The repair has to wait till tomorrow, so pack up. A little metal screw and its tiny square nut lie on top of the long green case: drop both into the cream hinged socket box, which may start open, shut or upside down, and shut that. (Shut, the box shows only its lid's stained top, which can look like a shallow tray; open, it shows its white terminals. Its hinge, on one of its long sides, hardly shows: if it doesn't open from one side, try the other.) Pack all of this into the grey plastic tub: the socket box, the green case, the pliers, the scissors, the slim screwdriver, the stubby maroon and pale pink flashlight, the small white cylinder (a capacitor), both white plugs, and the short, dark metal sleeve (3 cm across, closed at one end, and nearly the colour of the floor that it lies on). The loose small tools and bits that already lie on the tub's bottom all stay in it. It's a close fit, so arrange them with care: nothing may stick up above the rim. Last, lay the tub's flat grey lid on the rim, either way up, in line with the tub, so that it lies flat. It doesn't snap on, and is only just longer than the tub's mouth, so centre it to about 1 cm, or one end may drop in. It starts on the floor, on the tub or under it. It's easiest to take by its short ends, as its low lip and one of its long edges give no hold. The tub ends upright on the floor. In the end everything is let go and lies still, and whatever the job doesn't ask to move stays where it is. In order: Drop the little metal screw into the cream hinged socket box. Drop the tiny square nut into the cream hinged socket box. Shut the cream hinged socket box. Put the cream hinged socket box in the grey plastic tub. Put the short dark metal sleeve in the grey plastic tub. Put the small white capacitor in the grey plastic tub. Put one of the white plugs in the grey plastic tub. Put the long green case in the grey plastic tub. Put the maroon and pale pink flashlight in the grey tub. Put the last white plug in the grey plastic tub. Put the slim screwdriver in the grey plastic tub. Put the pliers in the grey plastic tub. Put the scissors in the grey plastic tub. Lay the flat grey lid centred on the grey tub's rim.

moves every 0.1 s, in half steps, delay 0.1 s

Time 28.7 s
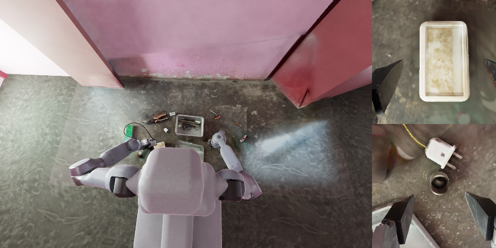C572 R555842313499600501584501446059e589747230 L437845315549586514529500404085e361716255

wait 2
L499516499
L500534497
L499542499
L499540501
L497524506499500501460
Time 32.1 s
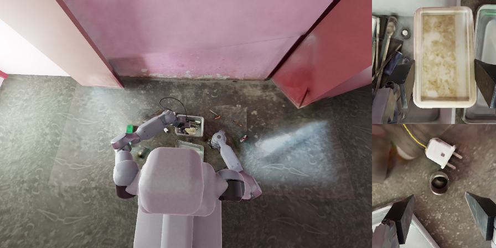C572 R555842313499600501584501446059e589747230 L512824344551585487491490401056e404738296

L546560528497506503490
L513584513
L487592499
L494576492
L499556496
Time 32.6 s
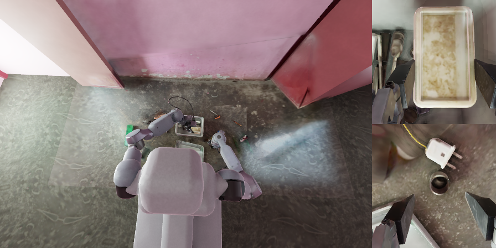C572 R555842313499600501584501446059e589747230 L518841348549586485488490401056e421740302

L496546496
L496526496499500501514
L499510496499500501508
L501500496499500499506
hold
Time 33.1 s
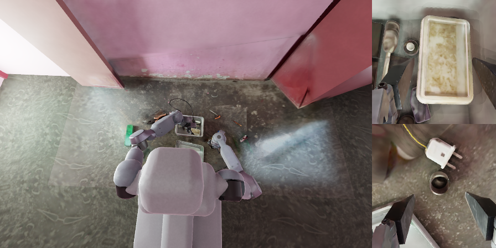C572 R555842313499600501584501446059e589747230 L518846348549586485488489401064e425741301

hold
hold
hold
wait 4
L500472500
L500444500
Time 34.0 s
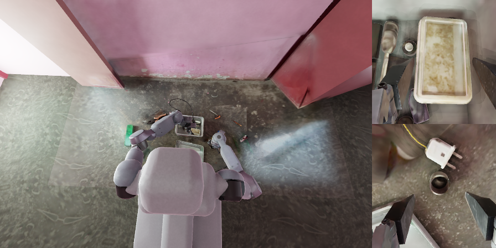C572 R555842313499600501584501446059e590746231 L517845347549586484489488401064e422740302

Re531482522 L488420521504496504500
Re543474528 L474406539507492507500
R503516500 L442434569511486511488
R497536497 L415466590514478517488
R500546494e522488529 L397486598516474521492
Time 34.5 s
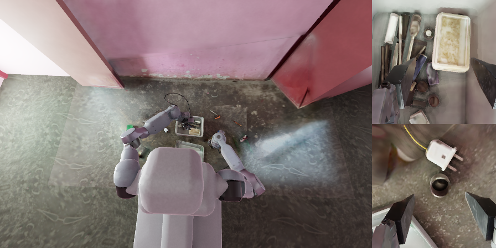C572 R555845313499600501585501447059e593744234 L504830359541591494501493400054e412736303

R504544496e526484536 L400486598516474521500
R508540497 L402484598516474521500
R508538497 L400484598514474522500
R506522497499502499460 L395490599514474522500
R507506498499502499460e524482524 L394494601514474522500
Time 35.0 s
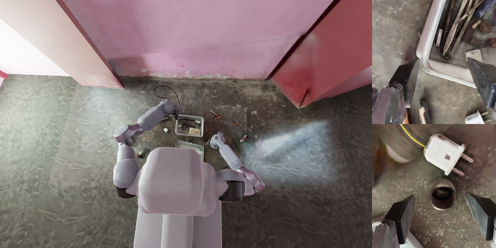C572 R555854312499600500585501447048e594744238 L478827383522597514524509403052e408733305

R504500501500502500460e530478526 L421534573510480515500
R510500501501500499471 L458576540504482507500e559540485
R507502498501500499474 L482586507500492506500e558536486
R507500498501502499474 L491570494
R507500498500502500474 L494536500
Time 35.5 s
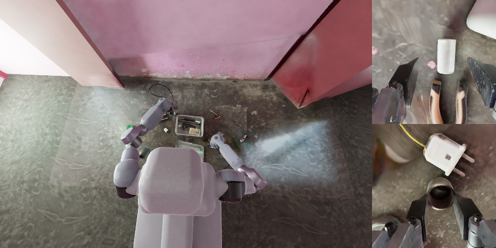C572 R555854313499600501584501446028e597742240 L467841394512597521533516407052e416737303

Re514488514 L497512500
Re510492513
hold
hold
hold
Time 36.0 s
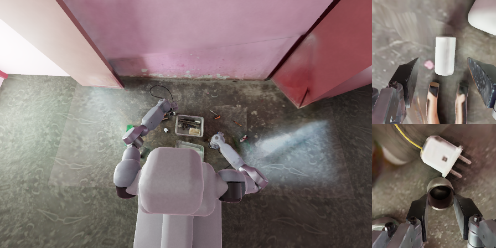C572 R556854313499600500584501446028e599740241 L466842394512597521533516407052e417738303

hold
R500474500
R500446500
R497408506
R496384504
R475380520503494500490
R454386533503488500490e521478548
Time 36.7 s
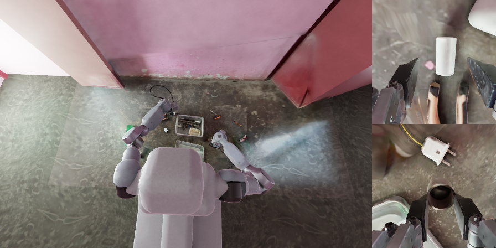C572 R556833312500600499585499447028e602737243 L466842394512597521533516407052e418738303

R412432557503482503490e487508582
R394478572503474500490
R375504571501472501490
R382508573500474500490
R385508572500476500490e428514614
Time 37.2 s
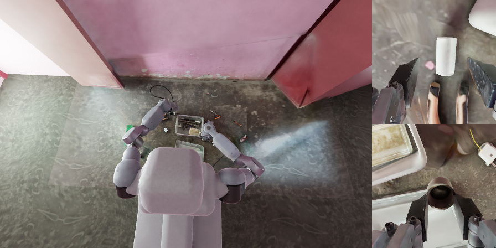C572 R529825328499600500594501465028e591742263 L466842394512597521533516407052e418738303

R385508572501476499490e431496620
R392508574501474499490
R388508570500474500490
R422534552500482497490
R451558536500488497490e453482560
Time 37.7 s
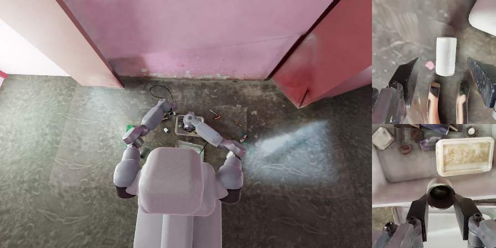C572 R500828345498600501599502486028e572744285 L466842394512597521533516407052e418738303

R486582512e479480541
R507588507
R510582498
R506572494
R504554496e490488521
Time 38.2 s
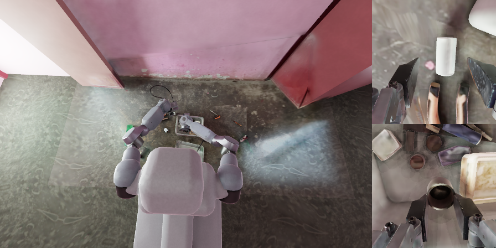C572 R497848347499600500599501488028e565742292 L466842394512597521533516407052e418738303

R504542496e495482526
R509520506501498499514
R504506501501500499510
R501500501500500500507
hold
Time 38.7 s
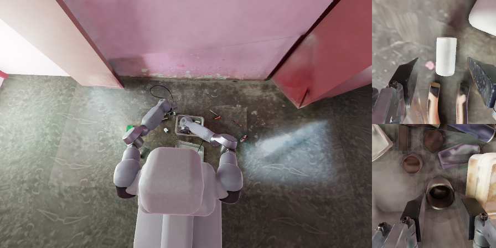C572 R498853346499600500599501488036e564741294 L466842394512597521533516407052e418738303

hold
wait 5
R500474500
R500448500
R496412504
R493388504e543462525
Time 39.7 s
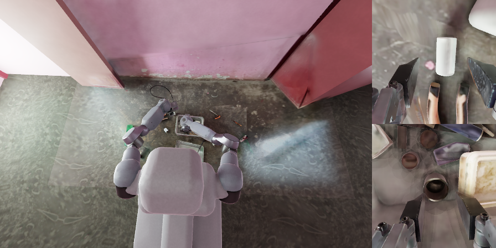C572 R499844346500600498599500488036e570738294 L466842394512597521533516407052e418738303

R520392497506492503500e572448520
R555406486508482500500
R593456462508474500520 L494516497
R603494455510468504520 L489534497
R618514444507468501514e615436450 L489548495
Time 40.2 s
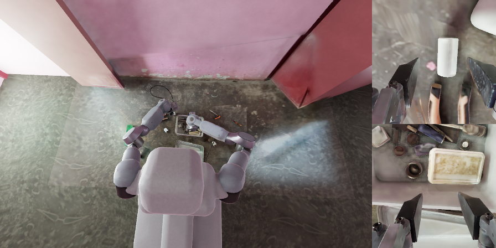C572 R516827341498600505600502504052e591726291 L466844395512597522533517407052e419738304

R617516443507470501500e605426452 L491552492
R618512447510468501500 L496546490
R618514444508468500500 L496542493
R618516442506470500500 L496526496497500500460
R617518443507470501500e563422441 L496510499499500499460
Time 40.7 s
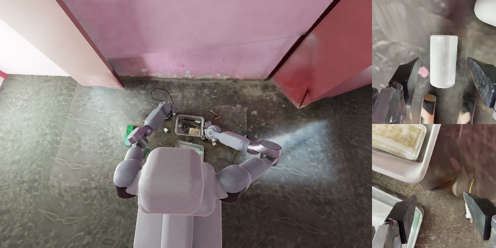C572 R546831329494599513594502533056e613711276 L465855393512597521533516407041e425739304

R597538452506478500500e538444464 L496500501500500500460
R574558463503484500500 L499500499500500500475
R535560481501490499500 L497500497500500500475
R520556491 L497500497500500500475
R496532499 L497502497
